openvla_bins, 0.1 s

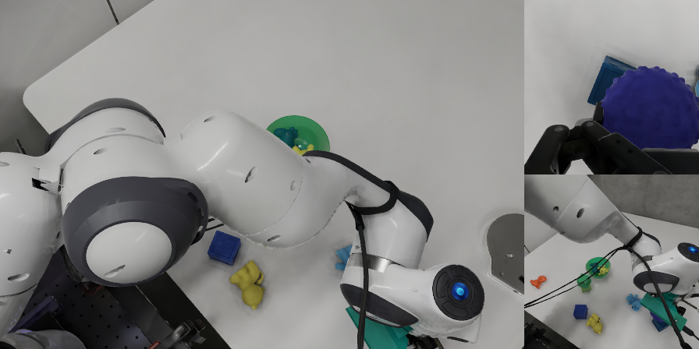R 248 270 937, 1 36 93, -48 -82 32, 81. Camera 1082, 0 -35 -94

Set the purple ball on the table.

119 119 132 128 127 126 117
